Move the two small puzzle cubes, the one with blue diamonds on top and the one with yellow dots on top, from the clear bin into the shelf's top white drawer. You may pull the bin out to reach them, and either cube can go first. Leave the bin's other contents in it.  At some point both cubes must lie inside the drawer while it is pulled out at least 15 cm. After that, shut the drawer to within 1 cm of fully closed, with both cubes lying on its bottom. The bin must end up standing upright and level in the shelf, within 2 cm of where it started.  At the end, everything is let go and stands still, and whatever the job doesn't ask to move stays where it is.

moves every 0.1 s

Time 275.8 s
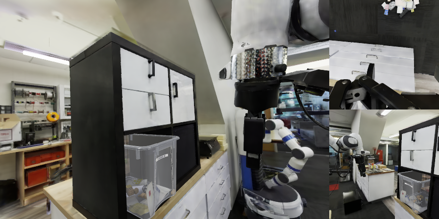C497 R547528326504597524442522422087e657428287

R497501506501495503500
R493501513502490506500
R488502524504482512489
R486502535506475516489
R484501545509467520483
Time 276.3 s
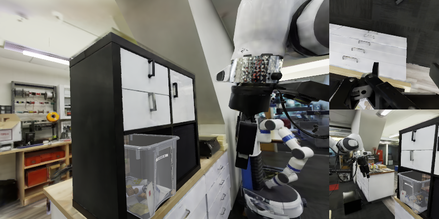C497 R541530333489596526454518413075e658428289

R482501550511462522491
R480500552512459521482
R478501552512458520490
R475501548512460516485
R471503545512464512493
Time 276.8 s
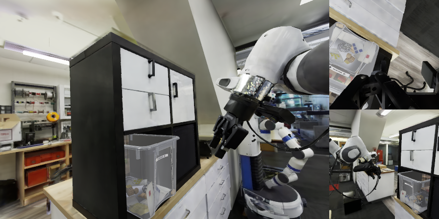C497 R534530353452585523494524403053e659427299

R467503542512468507493
R463502541512470504500
R457497545514471499500
R453494549515471497500
R447489558518471490500
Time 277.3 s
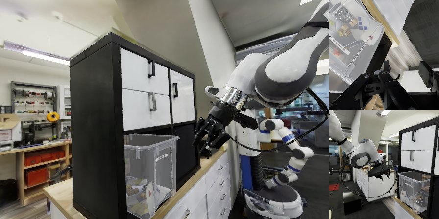C497 R524531369443581515528536411048e649427316

R444487563519470483500
R444481565520472477500
R444476566520474474500
R450476558518479475500
R457480550516482476500
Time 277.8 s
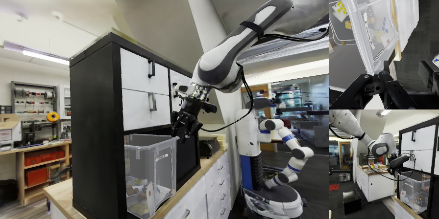C497 R511525387457589514561540431048e627430312

R468487540512487480500
R477492531509491485500
R485495521505495490500
R490496513502497495500
R493496507501498498500
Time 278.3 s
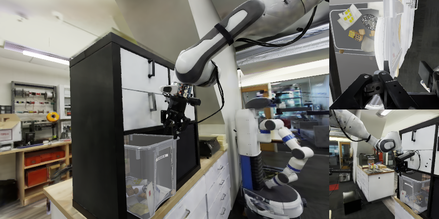C497 R504523397473594521575534443048e609437308

R495495504
R495495502
R496494502
R496495502
R497497501
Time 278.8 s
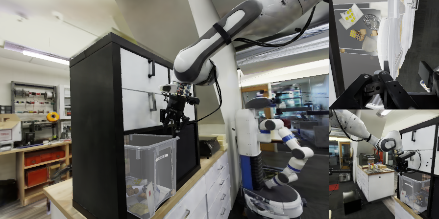C497 R503522398473594520575534444048e609437308

R498500500
hold
hold
hold
hold
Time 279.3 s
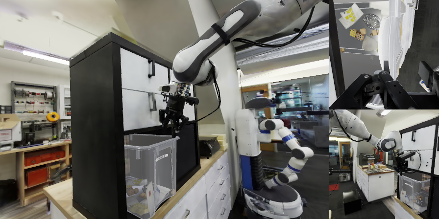C497 R502522398473594520576534444048e608438308

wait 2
R497504506
R494510512
R491518518
R489524521
R488528519
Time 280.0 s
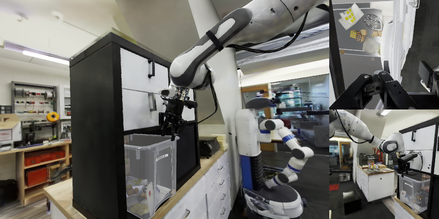C497 R501527401472594518575533443048e604440310

R487529515
R488523511
R489517509
R492509507
R494503506
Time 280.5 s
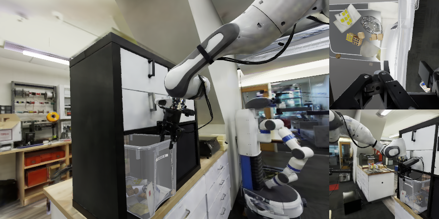C497 R499535404474595518576532443048e598445312

R495499505
R496497504
R496497504502500501460
R497499503501500501460
R499500502501500500460
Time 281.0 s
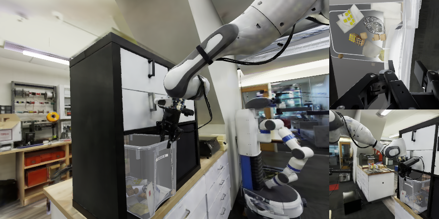C497 R498534405473594519576533444031e598445312

R500501501501500500464
R500501501500500500473
R500500500500500500482
R500500500500500500483
R500500500500500500483
R508500494
R516500488
R529500479
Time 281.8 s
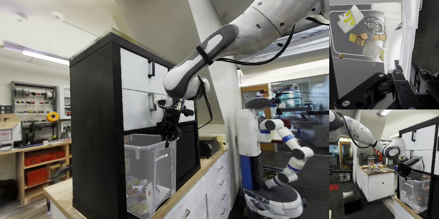C497 R498535405473594520576534444017e599444312

R541500470
R540500470
R545500464
R548500461
R543500464
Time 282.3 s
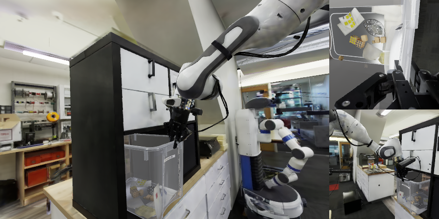C497 R506535400474594523576535445017e606439309

R545503460498501503490
R547506458499500504490
R538506464498500505490
R537511461498500507490
R537515460498499509490
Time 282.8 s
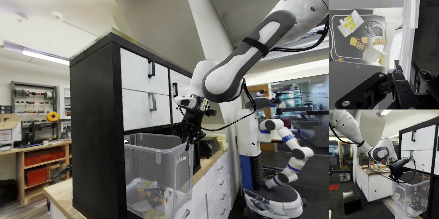C497 R519536393472592527575539447017e623431311

R538519459500500510490
R538521457499499511490
R530517462497499509490
R527516465497499508490
R523515468497500507490
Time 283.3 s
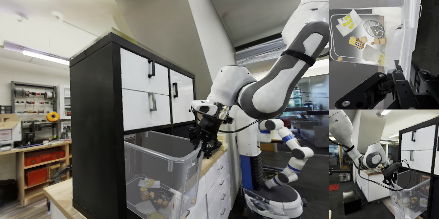C497 R529542386464588532572548449017e636428316

R518514472498500506490
R517513474498500506490
R515512476498500506490
R514512478499500505490
R513511479499500505490
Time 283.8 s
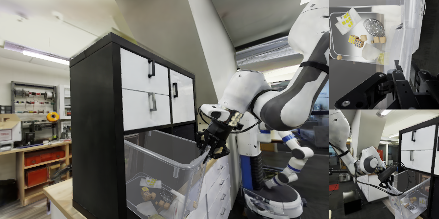C497 R533546382459585534569553451017e638428317

R511509482498500504490
R511509483498500503490
R510510483499500503490
R510511483499501503490
R509510486
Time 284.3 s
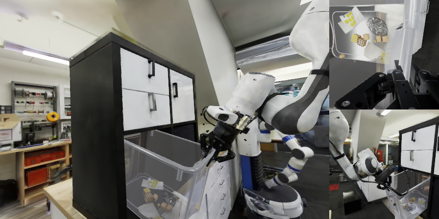C497 R535547379456583535567556452017e639428317

R506508489
R504507491
R503507491
R503506492
R503506492
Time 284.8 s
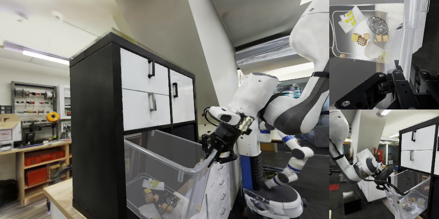C497 R536548378455582534566557451017e639428317

R503506493
R503506494
R502505495
R502505496
R502504497
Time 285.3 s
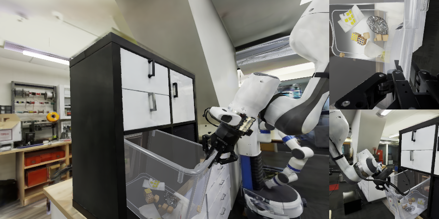C497 R536548377454582534566557450017e639428317

R502504497
R502504497
R502504498
R502504498
R502504498
R502503498
R502503498
R502503498
R502503498
R502503498
R502503498
R502503498500499499531
R502503498500499499531
R502503498500499499530
R500499501500500500522
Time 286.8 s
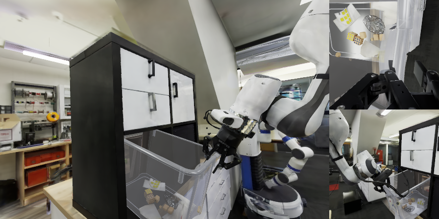C497 R537551375456583533567555450039e638428317

R497495503501500501513
R495491505501500501505
R495490505
R495490505
R496492504
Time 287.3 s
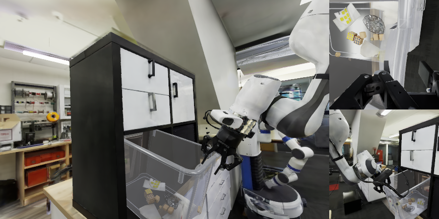C497 R536550376455583533567555450048e638428317

R498494503
R500497502
R502499501
R502500501
R503501501
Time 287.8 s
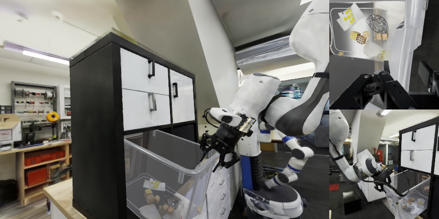C497 R536549376455583533566556451048e638428317

R503501500
R502501500
R502501499
R502501499
R502501499
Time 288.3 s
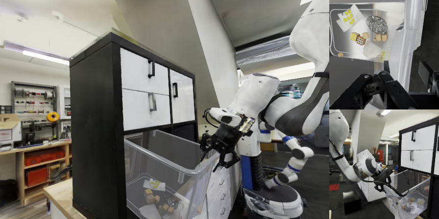C497 R536549377455583534566556450048e639428317

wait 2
R507489494
R513478490
R514462487498502505500
R513449485496505510500
R507436486492509518500
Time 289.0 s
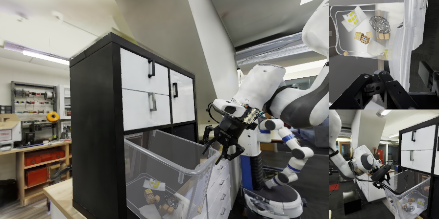C497 R538540375453581534562558447048e652427316

R501428489490513524500
R494418493487519530500
R490411497485523535500
R483405499484526537500
R479405502483528538500
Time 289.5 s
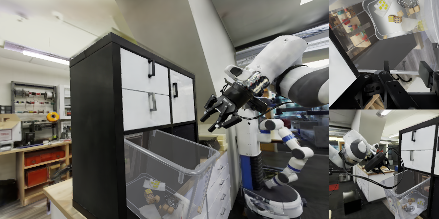C497 R535508373432564536522565427048e670429309

R475410504484528536500
R471415508485527534500
R467422512486525532500
R465427514486524531500
R463431516487523531500
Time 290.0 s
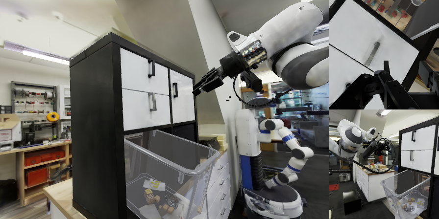C497 R527476375425541552471550419048e660429285

R462432518488523531500
R459433521489523532500
R457433525490523533500
R453437531492522533500
R450441537493521532500
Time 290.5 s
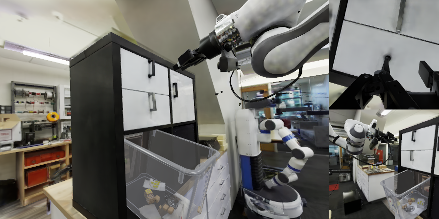C497 R514452382432520571433522429048e637436268

R451453541495517527500
R453463543496514523500
R462474538497509517500
R470481531497506513500
R479486521497503509500
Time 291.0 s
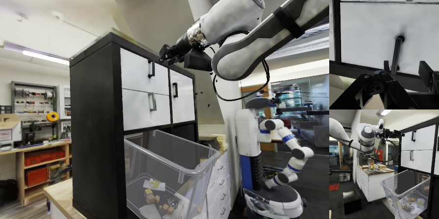C497 R502443393440508580421506439048e614444266

R486489513497502506500
R489491508498501505500
R491492506498500505500
R492494506498500505500
R493495507498500505500
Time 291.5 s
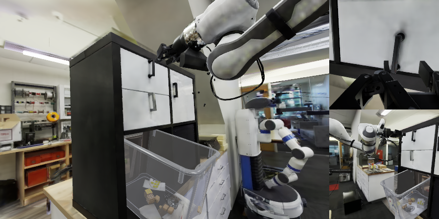C497 R500441395441508580419503441048e611445267

R494495507498500504500
R495496505
R497497502
R498498500
hold
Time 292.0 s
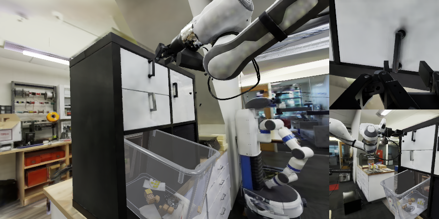C497 R498440397441506581419500441048e609446269

hold
hold
R500502499
R500502499
R500502499
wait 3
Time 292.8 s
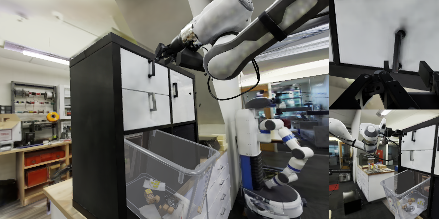C497 R498440397441507581419499441048e609445269

hold
hold
hold
hold
hold
hold
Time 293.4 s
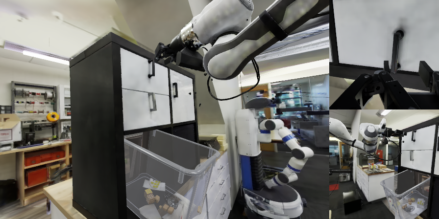C497 R498440396441507580420499441048e610445269

R496501509
R491503516
R483504526
R477501534
R474498537
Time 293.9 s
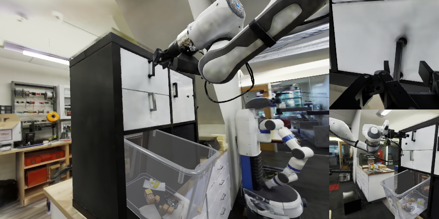C497 R495443401441509580419500441048e607445273

R474496537
R477495530
R480494523
R485494514
R489495507
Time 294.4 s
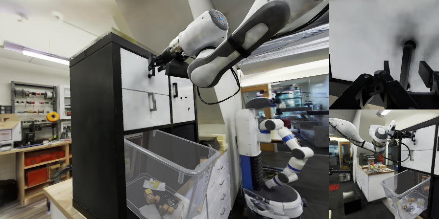C497 R489443411441508581419500441048e600446282

R493497504
R494498503
R495500504501500500460
R496500504501500500460
R497500504501500500460
